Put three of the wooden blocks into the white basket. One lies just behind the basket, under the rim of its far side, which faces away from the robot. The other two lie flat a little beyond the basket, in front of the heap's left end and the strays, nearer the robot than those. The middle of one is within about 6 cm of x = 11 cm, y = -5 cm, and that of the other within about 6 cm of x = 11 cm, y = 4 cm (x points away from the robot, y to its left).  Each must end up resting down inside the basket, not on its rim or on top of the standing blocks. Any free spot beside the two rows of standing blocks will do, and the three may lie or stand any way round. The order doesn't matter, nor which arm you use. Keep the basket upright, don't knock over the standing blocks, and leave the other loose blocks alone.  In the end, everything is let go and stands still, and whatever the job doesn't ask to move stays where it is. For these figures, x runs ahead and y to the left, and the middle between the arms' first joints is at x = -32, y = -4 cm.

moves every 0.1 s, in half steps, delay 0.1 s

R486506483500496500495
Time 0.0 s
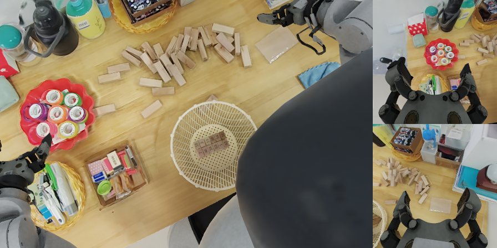C579 R556685371441560554569502573121e612682262 L406682277482555581598501521121e480679185

R473512467501492498495
R462522453501478494483
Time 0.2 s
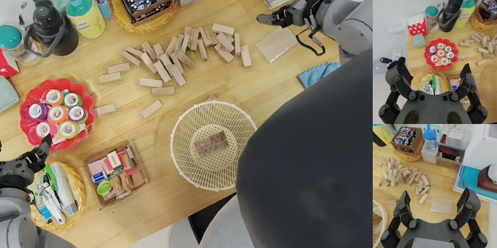C579 R555685370441560553568502574119e612682261 L406682277482555581598501521121e480679185

R459526450500466491486
R466526454499462490479
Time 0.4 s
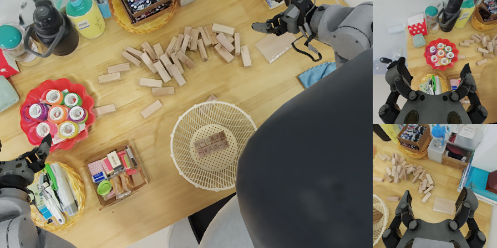C579 R550687365437561548561500580109e613682260 L406682277482555581598501521121e480679185

R472528457500462488487
R472526459500462488481
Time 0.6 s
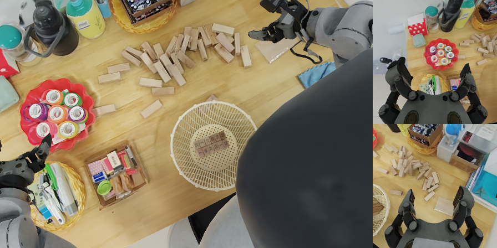C579 R546690360433563539549499587097e616681261 L406682277482555581598501521121e480679185

R472522459500462488487
R471516461501462489480
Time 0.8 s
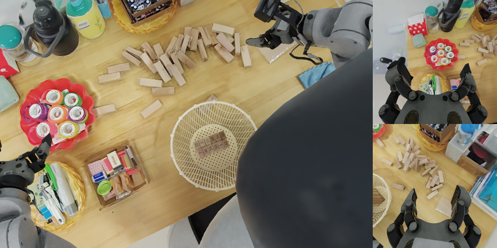C579 R543692356431566529537497593086e618680264 L406682277482555581598501521121e480679185

R470516460501462489487e548470550
R470514460501460489481e553464557
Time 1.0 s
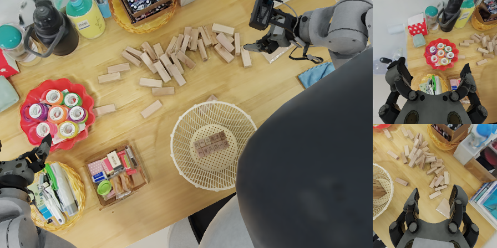C579 R539694351429568520524496597075e621678267 L406682277482555581598501521121e480679185

R475516459502460488487
R474516460501462489480
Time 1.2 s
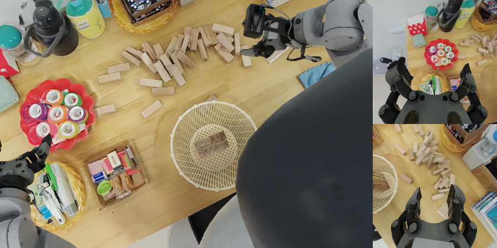C579 R535695347430570510510495599064e625675273 L406682277482555581598501521121e480679185

R471516458501462489487e521464560
R473520462501460489482e522458567
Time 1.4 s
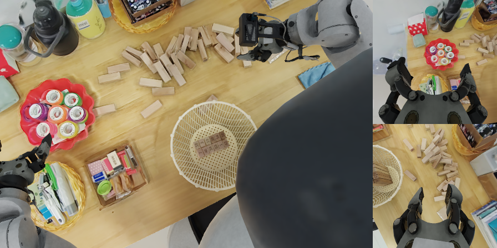C579 R531697342431572501496495600052e627673277 L406682277482555581598501521121e480679185

R480526461502460488488
R481530464502462488493
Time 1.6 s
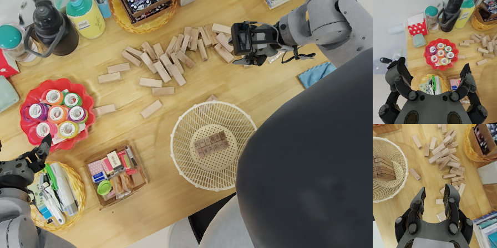C579 R528699338434575492482495598042e628670283 L406682277482555581598501521121e480679185

R479530463501462489500e499460564
R481536469500462491500e516422591
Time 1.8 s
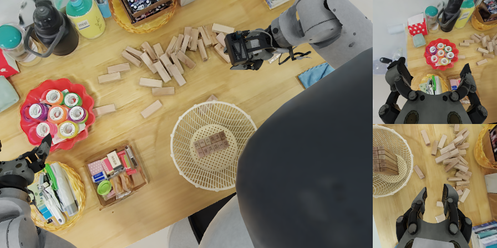C579 R525702333438577483469495595038e628667288 L406682277482555581598501521121e480679185

R496544475503460486500
R506550481504460484500
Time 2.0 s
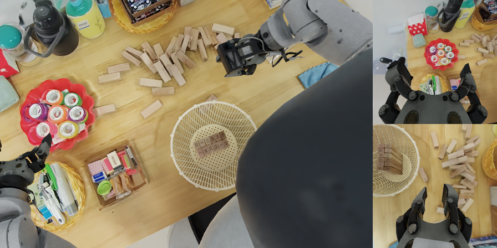C579 R522705328442578475456496590038e628660297 L406682277482555581598501521121e480679185

R503548483503462486500
R508548490503464486500
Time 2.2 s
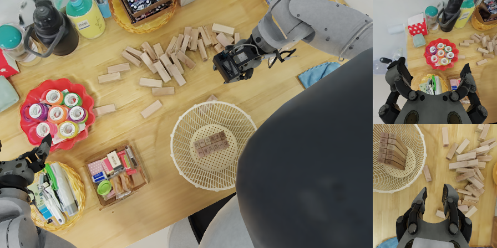C579 R521710324449580468444498583038e627651306 L406682277482555581598501521121e480679185

R506544494504470489500e451426564
R505536498505476491500
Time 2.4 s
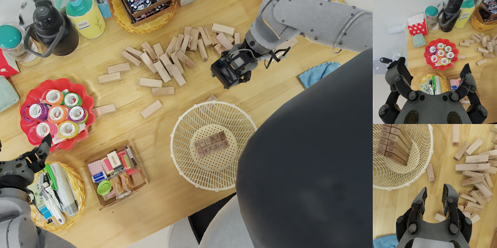C579 R521715322456581462435500576038e623643313 L406682277482555581598501521121e480679185

R502520501503486495500
R501516498502492497500e478482515
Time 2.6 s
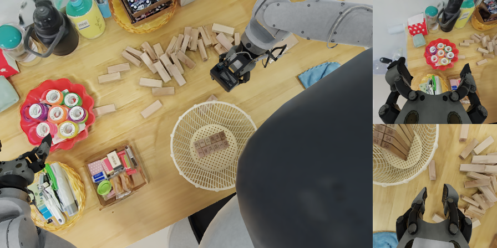C579 R521718322461583460430501571038e619639317 L406682277482555581598501521121e480679185

R502518497501494498500e482484513
R502520497
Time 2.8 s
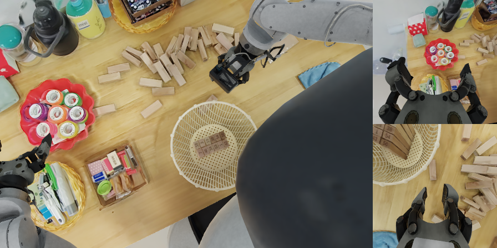C579 R521720321462583460428501569038e617638318 L406682277482555581598501521121e480679185

R501518498501496498500
R500516496
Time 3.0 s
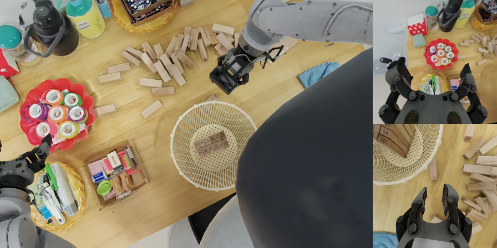C579 R521721321463584460427501568038e616637318 L406682277482555581598501521121e480679185

R502516492e482484511
R502518492499496497500e482478513
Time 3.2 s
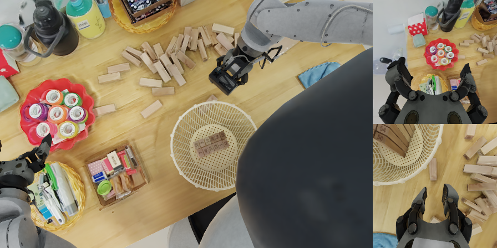C579 R521723320463584459427501568038e615637319 L406682277482555581598501521121e480679185

R504510500
hold
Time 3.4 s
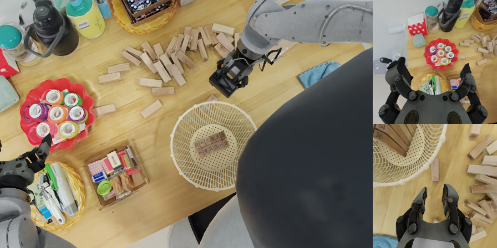C579 R521724320464584459426502567038e613635320 L406682277482555581598501521121e480679185

hold
hold
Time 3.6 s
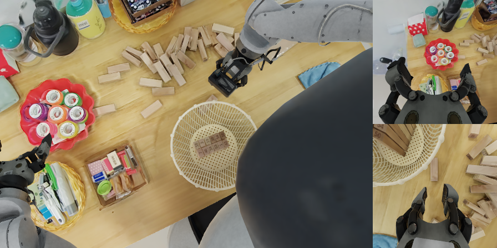C579 R521724320465584459426502567038e613635320 L406682277482555581598501521121e480679185

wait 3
R493512492
R486524483
R482530479
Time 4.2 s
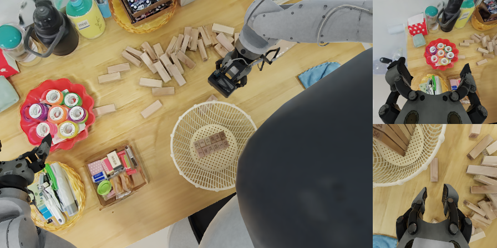C579 R520725319465584459426502567038e612636320 L406682277482555581598501521121e480679185

R483532477e472502505
R485526482e473494508
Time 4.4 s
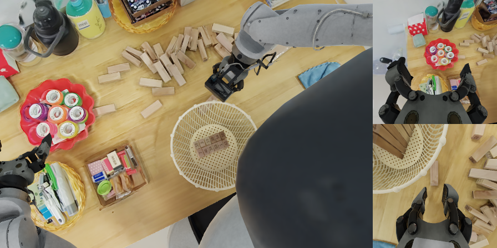C579 R519728317465584459426502567038e610637320 L406682277482555581598501521121e480679185

R488520484
R490512492
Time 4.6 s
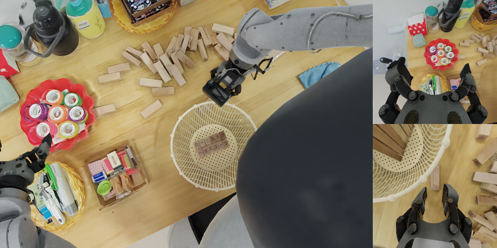C579 R517731315465584459425502566038e607637321 L406682277482555581598501521121e480679185

R492510493
R497508496500500500461
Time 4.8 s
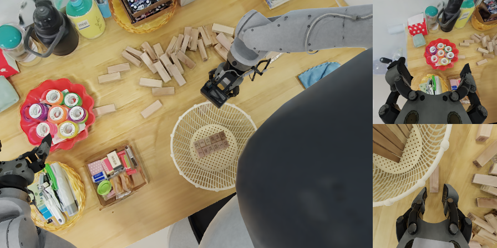C579 R517732315465584459425502566038e606637321 L406682277482555581598501521121e480679185

R499504497499500502461e493492505
R501502498500500500474e495490504
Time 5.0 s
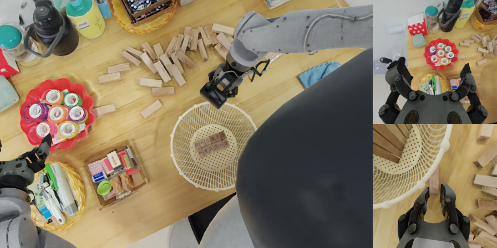C579 R516732314465584458425502566024e606637321 L406682277482555581598501521121e480679185

R502502501501500498479
R500502500500500500479
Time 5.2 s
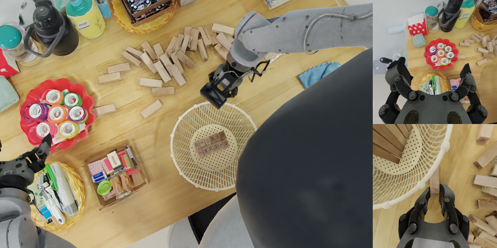C579 R516732314465584458425502566021e605636321 L406682277482555581598501521121e480679185

R500502500500500500479
R508490511501502498490
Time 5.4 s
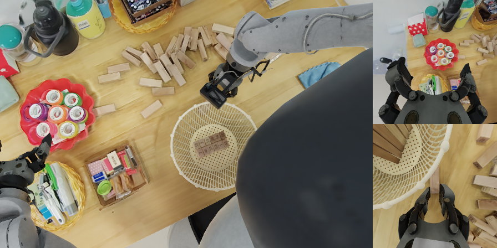C579 R516732314465584458425501566021e605636321 L406682277482555581598501521121e480679185

R516478520
R526460535508504490490
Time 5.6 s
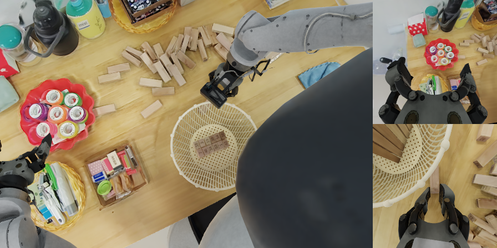C579 R517731315465584458425502566021e606635322 L406682277482555581598501521121e480679185

R531450543515508485490e524446511
R528446536516508484490e522440510
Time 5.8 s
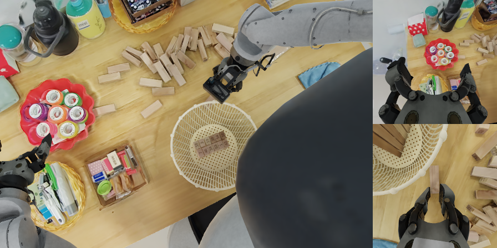C579 R520728319469587462427503568021e608632322 L406682277482555581598501521121e480679185

R529452530517508482490
R515470518509504491490
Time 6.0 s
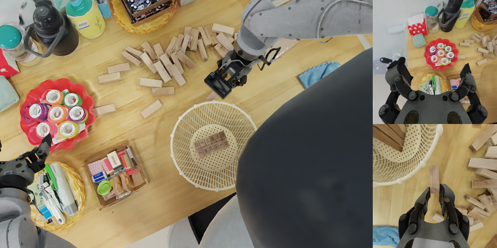C579 R523723322474591468429504570021e610626323 L406682277482555581598501521121e480679185

R503486506
hold
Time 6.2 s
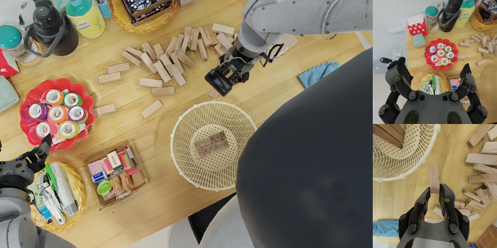C579 R524721323475592470430504571021e611624323 L406682277482555581598501521121e480679185

hold
hold
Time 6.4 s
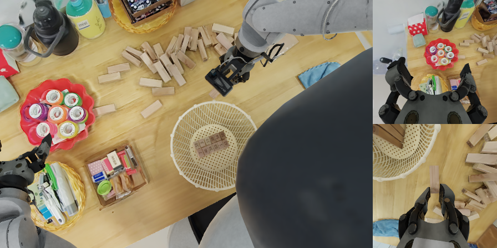C579 R524721323475592470430504571021e611624323 L406682277482555581598501521121e480679185

R502482508501500498490 L517512507500502500500
R504464518502502497490 L531522515497504501500
R507442508509504491490 L546532521493510501487
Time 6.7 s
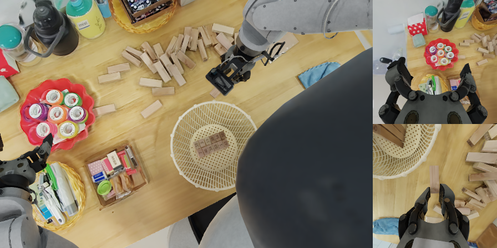C579 R524719324476593471430505571021e612623323 L408683278482555581598501521121e481679185

R513432493515506485490 L549532523492516502487
R507446488510504490490 L537522516492514502491
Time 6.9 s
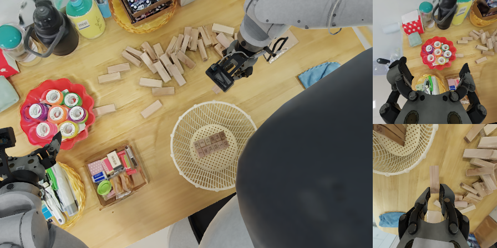C579 R526714325480595475432505573021e613619323 L412686280485557580599502517113e483680185

R512458475512504491490 L539528517489518503488e478496481
R522464457515506485490 L547534519484524505489e464492478
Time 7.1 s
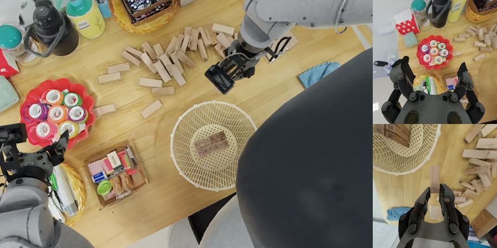C579 R527709324483596479433504574021e614615323 L416688282488559580599504512106e482679184

R522468437514504483490e500468500 L556542522479530504481
R521478438514506483490 L555540524478530506487
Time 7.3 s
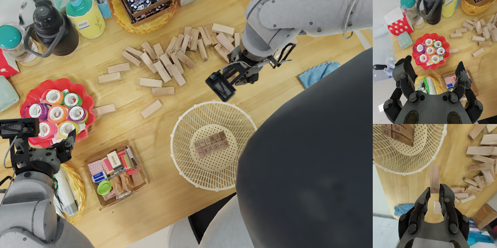C579 R529706319488598485436504576021e615613323 L421692284495564576600506502096e479679182

R519490433514504483490 L554536526481530505481
R518500430514504483490 L553536525483530506487e441482490
